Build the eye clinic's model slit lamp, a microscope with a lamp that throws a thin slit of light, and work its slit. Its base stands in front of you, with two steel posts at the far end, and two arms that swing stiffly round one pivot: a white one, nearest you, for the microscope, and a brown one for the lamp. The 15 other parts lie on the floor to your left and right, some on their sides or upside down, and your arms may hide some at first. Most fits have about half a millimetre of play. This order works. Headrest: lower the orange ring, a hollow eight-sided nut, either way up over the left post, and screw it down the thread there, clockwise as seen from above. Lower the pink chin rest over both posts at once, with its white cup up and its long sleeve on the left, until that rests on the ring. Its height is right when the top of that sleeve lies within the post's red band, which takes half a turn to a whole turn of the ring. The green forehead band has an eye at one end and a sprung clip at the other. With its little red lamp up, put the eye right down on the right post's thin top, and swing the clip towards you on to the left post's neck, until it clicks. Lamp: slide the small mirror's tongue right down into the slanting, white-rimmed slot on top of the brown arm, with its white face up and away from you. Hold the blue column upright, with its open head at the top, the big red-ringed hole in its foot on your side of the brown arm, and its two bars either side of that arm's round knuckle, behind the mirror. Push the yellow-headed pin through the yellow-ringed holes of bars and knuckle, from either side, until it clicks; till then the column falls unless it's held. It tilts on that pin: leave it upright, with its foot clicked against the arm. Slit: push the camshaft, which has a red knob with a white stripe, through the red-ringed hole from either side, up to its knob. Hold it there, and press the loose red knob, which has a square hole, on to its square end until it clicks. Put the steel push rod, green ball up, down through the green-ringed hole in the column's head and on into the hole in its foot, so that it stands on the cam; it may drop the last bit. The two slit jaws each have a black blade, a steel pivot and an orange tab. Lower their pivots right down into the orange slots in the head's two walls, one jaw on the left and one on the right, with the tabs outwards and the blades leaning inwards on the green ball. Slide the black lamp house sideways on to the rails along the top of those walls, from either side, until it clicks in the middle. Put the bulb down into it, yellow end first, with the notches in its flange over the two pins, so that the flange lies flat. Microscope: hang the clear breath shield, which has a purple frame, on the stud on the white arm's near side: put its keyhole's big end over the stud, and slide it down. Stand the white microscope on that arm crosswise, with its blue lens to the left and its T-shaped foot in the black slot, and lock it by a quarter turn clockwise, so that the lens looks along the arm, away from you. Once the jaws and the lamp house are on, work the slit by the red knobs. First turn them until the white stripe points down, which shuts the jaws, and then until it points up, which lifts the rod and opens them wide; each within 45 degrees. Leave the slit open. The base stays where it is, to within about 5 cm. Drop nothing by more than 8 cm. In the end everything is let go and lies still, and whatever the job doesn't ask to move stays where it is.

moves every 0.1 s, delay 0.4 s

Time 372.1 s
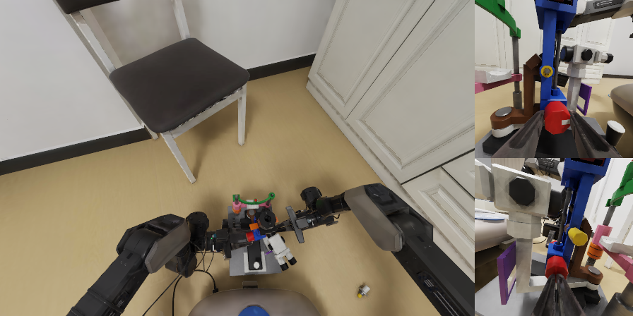C559 R524667277407528477472482594002 L508666271598519511515482403032

L495501503461492496500
L495501503460491495500
L495501503460491495500
L495501503469493497500
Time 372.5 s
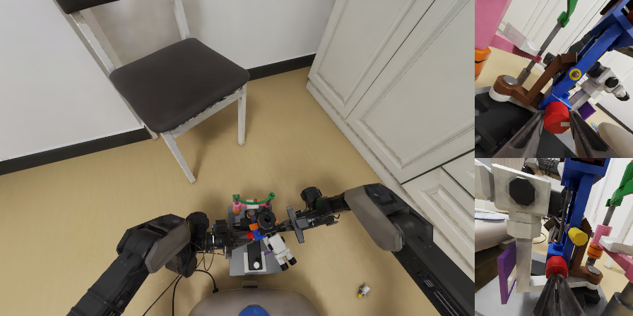C559 R525667277407528477472482594002 L508666271598519511521429433031

L495501503477495498500
L495501503488497499500
L495501503496498500500
L495502502498499500514
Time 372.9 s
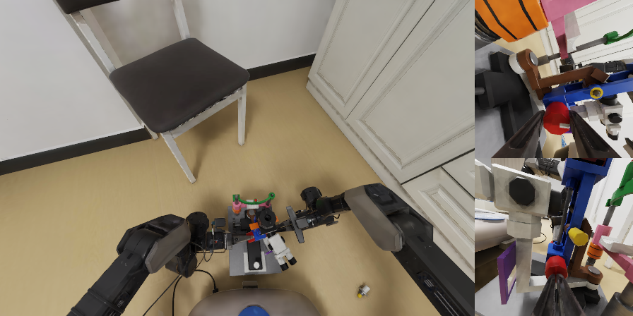C559 R524667277407528477472482594002 L509666271598519511520403484032

L495501503499499500512
L495501503500499500507
L495500503
L495500502
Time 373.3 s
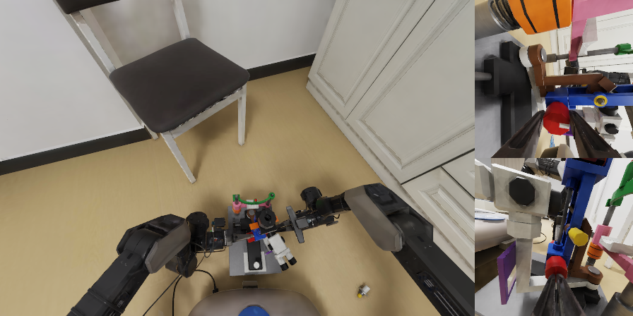C559 R524667277407528477472482594002 L508666271598519511519402499034

L497500502
L497500502
L498500501
hold
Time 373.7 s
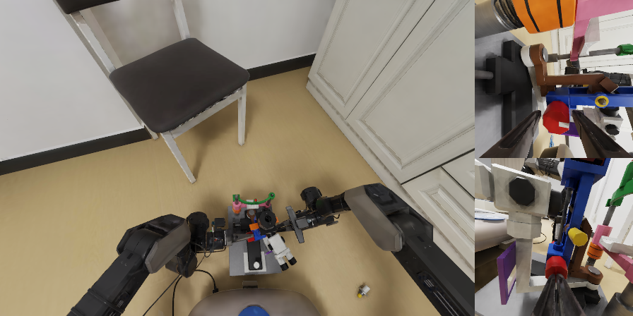C559 R524667277407528477472482594002 L508666271598519511519402500043

hold
hold
R515499503499501499500 L488497499
R530498506498501498500 L476494499501500500500
